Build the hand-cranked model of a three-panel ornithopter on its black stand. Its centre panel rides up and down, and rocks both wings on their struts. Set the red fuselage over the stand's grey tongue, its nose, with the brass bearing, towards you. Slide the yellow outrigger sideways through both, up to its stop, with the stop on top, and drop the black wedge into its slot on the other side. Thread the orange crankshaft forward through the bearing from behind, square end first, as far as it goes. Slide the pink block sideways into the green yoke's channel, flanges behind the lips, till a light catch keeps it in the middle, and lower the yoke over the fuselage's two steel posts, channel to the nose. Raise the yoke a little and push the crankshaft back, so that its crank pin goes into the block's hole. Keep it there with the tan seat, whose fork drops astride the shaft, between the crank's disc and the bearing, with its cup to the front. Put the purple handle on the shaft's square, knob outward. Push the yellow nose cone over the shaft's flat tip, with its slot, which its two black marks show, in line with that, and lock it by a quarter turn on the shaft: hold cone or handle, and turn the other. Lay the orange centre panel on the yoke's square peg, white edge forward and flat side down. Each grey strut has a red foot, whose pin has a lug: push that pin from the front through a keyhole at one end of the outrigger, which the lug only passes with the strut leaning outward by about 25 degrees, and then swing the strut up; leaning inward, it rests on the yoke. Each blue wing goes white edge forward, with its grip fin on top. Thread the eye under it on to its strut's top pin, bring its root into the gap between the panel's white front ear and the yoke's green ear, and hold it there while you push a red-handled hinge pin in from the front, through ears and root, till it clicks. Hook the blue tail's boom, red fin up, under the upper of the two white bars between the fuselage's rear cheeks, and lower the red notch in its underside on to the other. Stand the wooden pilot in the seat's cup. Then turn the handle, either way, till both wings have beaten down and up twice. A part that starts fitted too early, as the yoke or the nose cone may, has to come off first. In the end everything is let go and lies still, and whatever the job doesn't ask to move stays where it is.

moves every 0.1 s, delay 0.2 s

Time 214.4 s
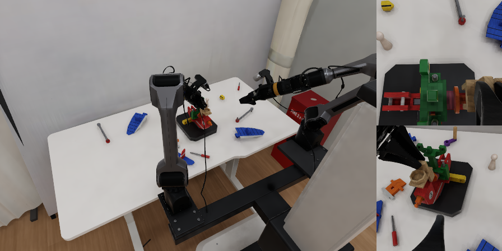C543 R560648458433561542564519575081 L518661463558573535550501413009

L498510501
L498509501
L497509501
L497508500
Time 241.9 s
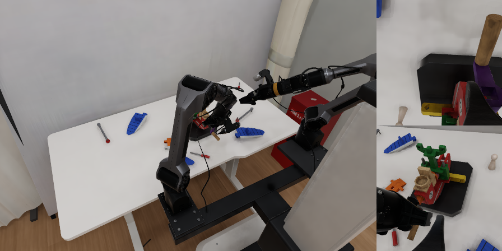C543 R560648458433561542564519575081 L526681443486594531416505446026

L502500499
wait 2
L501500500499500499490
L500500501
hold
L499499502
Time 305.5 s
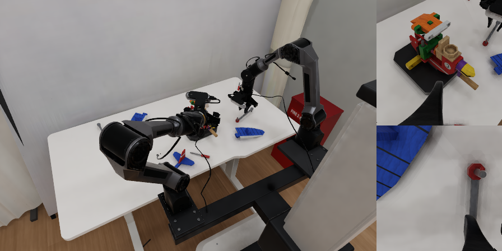C543 R571694490504600505435499576028 L513642424522554581597497476081

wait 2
R500507500
R500514500
R501525502
R501532504
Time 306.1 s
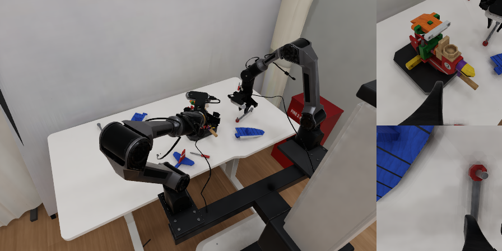C543 R572696490505600504435501576028 L513642424522554581597497476081

R502530503
R503525502
R504517501
R505512501
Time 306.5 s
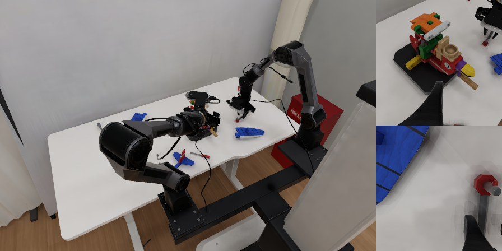C543 R570705490504600504434500576028 L513642424522554581597497476081

R505507501
R505504500
R505503500501501499483
R505502500501501499483
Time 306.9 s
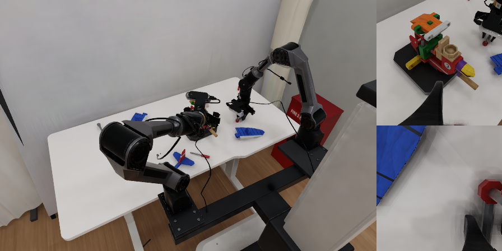C543 R570708490504600504434500575028 L513642424522554581597497476081

R505502500501501499492
R504502499
R504502499
R502501500
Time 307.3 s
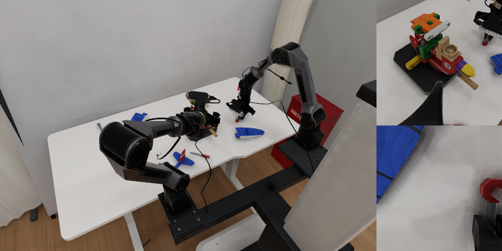C543 R571708490505600505435500576012 L513642424522554581597497476081

R501500500500500500489
R501500500500500500489
R501500500500500500493
R501500500500500500493
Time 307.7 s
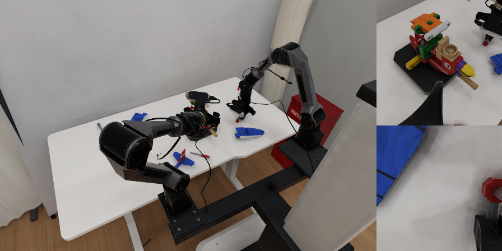C543 R571708490505600505435500576009 L513642424522554581597497476081

R501500500500500500493
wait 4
R501495500 L501500501501503503460
R500490500 L503500501501507505460
R499479498499502500493 L506499503503514510460
R496468496499504501493 L508497504505519515476
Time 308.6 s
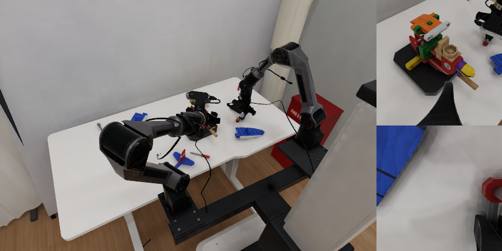C543 R572708490505600505435499576009 L513642424523554581596499473046

R495466489497511503493 L509493506509522517489
R492468483496519504493 L510489508512524517500
R490472476494525506493 L510485510514523516500
R490474472492529506493 L509482510517523517500
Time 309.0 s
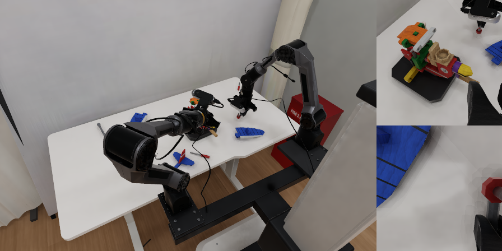C543 R572699489503600503442499582009 L516641425533553578586517452022

R488475470491530507493 L508480511520522517500
R487475469491530507493 L508479513522521516500
R486474468490530507493 L511487513520521515500
R486474468489529507493 L514496512517522515500
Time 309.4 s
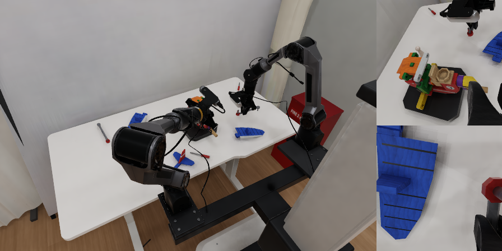C543 R570691481497600496472503596009 L519637427543547577565543437022

R485473467488529507493 L517507511515523516500
R484472467487529506493 L519512511515524515500
R484472466486528506493 L518513512518524514500
R484471465485528506493 L517512512520523513500
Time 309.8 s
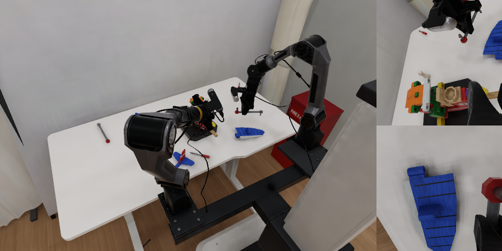C543 R566684472488599488505513599009 L525642428555546570536562430022

R484471465485527507493 L513510514522520511500
R484470465484527507493 L510509515524518510500
R483469464483526506493 L505504514521513507500
R483468464482526506493 L502500513517508505500
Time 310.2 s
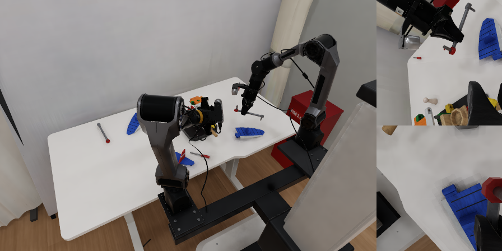C543 R563676462477595479535528589009 L531649430567542561507579439022

R484466463480525506493 L499496510511503502500
R484465463479524506493 L498494509506500500500
R484464463478523506493 L497493508504499498500
R485463463478522506493 L497494507503498498500
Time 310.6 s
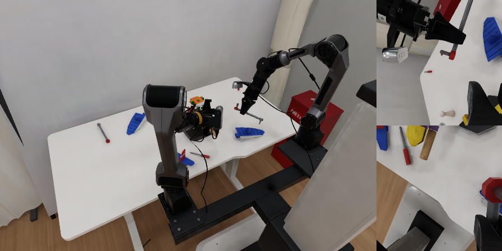C543 R559666452464589471558546568009 L532651432570538560497586449022

R482466468477521506493 L497494506502498498500
R478470472477521507493 L497494506502498499500
R470481484477521506493 L498495505
R464489494478522506493 L499496504
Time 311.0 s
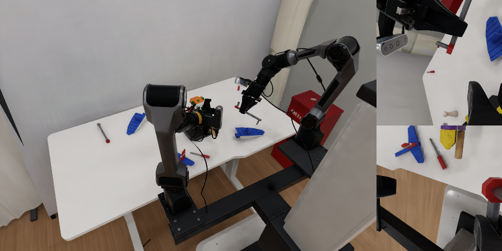C543 R554657442451579463569561538009 L532651432570537561498586450022

R460497504479523505493 L499498502
R459504510479524503493
R462508513480524502493
R464509515481524501493
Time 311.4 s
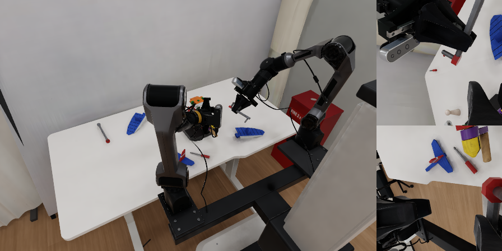C543 R543657442438568460573569503009 L531650433569536562500587451022

R471506513485519501493
R478504510489514501493
R485499505494507502493
R489495502497503502493
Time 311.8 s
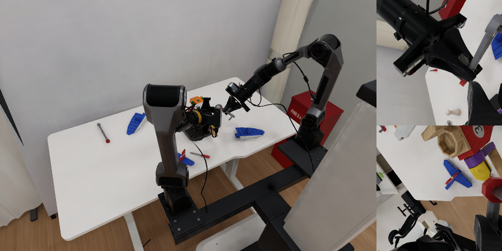C543 R536662447430562465571565474009 L531650433569536562499587451022

R491493500
R492493499
R492493499
R492493499
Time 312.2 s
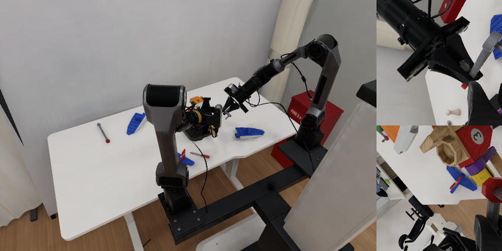C543 R535662448429562466571564470009 L531650433569536562499587451022

R493494500
R495496500
R498498499
R499499499
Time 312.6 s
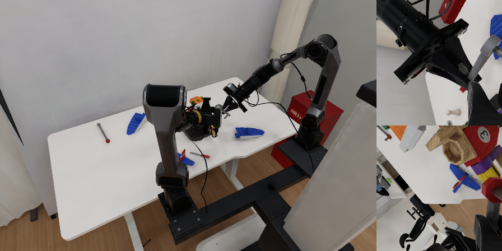C543 R533661448428561466570565470009 L531650433569536562499587451022

hold
hold
L504502504
L507503508499500500500
L513506512498500500500
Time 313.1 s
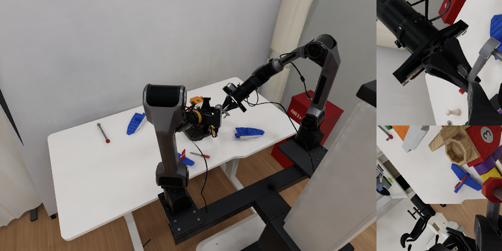C543 R533661448428560466569566470009 L531650434569536563500587451022

L517508515
L516510513
L512510511
L508508507
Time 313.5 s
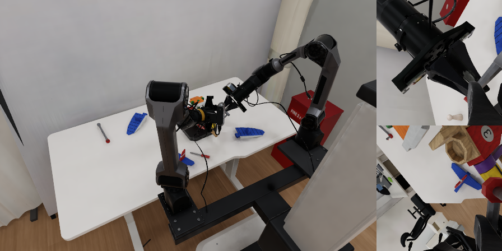C543 R533661448428560465569566470009 L536651438570535562501587450022

L506507504
L504505502
L503505500
L502504500499500501489
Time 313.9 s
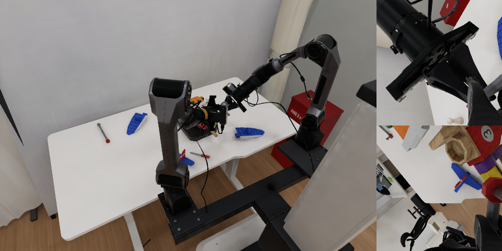C543 R533661448428560465569566470009 L538652440570535562501587450022

L501504499499500501489
L502504499499500501494
L502502499
L502501499
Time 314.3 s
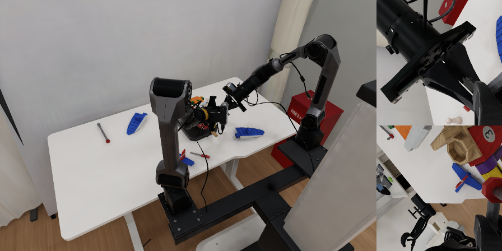C543 R533661448428560466569566470009 L538653440569536562500586450011

hold
L500501499499500500489
L500501500499500500489
L500500500500500500492
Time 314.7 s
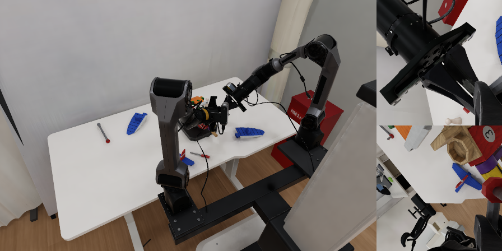C543 R533661448428560466569566470009 L538653440569537562500586449009

L500500500500500500492
L499500500500500500492
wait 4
R501500499500500500514
R501500499500500500511
R501500499500500500507
R500500500
